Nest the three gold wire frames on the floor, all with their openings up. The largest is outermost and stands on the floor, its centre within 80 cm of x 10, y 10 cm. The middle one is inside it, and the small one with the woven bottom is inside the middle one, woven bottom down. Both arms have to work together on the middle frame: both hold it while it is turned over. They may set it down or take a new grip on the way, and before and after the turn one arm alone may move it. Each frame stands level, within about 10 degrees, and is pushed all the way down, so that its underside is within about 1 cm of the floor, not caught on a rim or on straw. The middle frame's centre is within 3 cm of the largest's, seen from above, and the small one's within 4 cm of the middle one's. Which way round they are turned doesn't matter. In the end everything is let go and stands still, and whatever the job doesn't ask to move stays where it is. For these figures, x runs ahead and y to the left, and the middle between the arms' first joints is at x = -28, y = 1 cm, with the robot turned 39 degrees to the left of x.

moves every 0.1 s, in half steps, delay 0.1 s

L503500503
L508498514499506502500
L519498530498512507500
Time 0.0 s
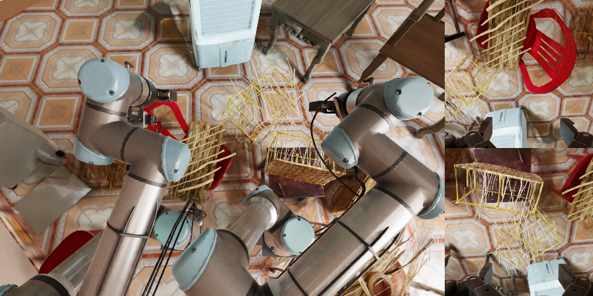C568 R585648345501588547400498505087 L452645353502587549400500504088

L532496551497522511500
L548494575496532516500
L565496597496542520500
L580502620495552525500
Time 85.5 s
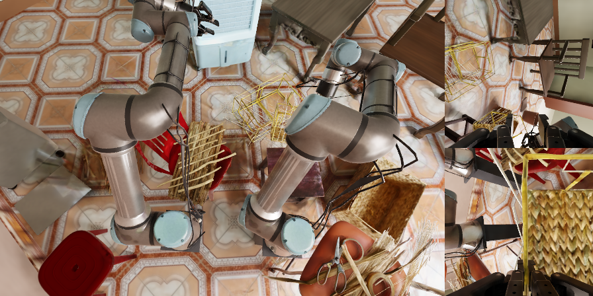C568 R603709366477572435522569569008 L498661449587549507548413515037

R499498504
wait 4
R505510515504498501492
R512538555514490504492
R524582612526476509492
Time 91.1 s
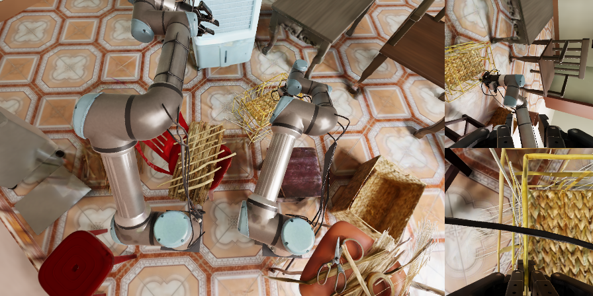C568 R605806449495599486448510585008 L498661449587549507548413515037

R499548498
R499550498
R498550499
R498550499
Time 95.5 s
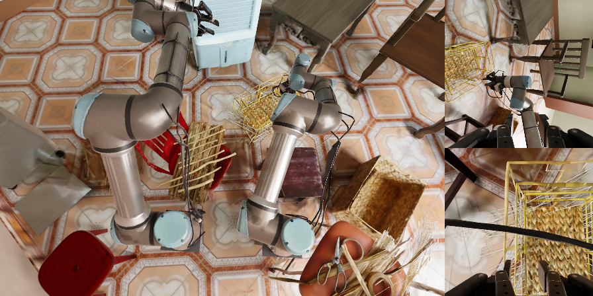C568 R604793449495599486448510585040 L498661449587549507548413515037

hold
hold
hold
hold
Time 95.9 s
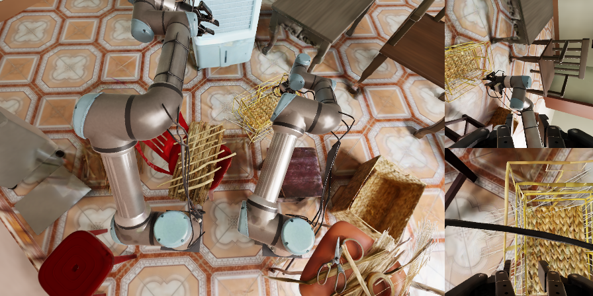C568 R604793449495599486448510585040 L498661449587549507548413515037

hold
hold
hold
hold
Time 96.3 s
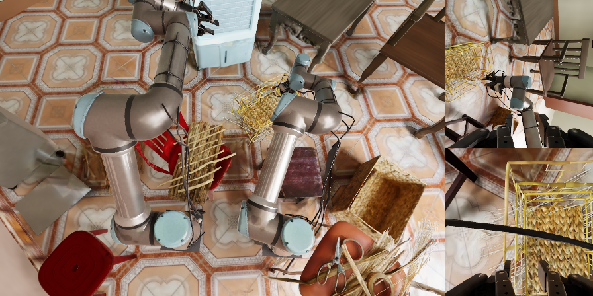C568 R604793449495599486448510585040 L498661449587549507548413515037

hold
hold
hold
hold
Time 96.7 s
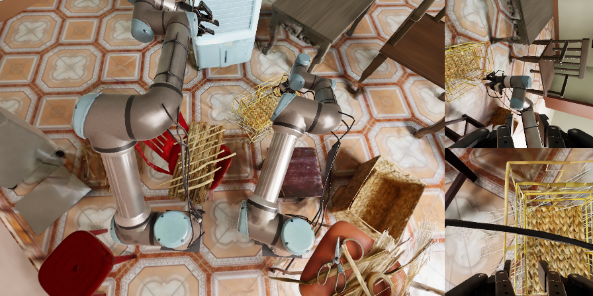C568 R604793449495599486448510585040 L498661449587549507548413515037

done
